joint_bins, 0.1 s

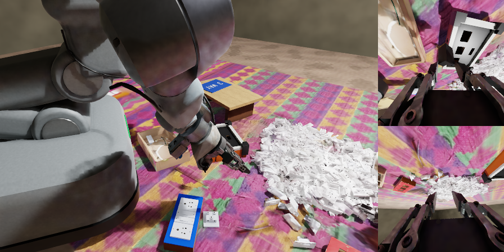R joints -36 21 -64 116 -103 -19 -51, 343 -295 171, 70 -5 -71, 7 100 0, 40. L joints 64 -68 0 -107 -126 -36 -74, 331 58 141, 15 -27 -95, 99 9 13, 39. Camera -5 -793 663, 28 81 -51, 95 -32 0

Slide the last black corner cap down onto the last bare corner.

128 128 128 128 128 128 128 101 129 126 128 128 127 128 131 0
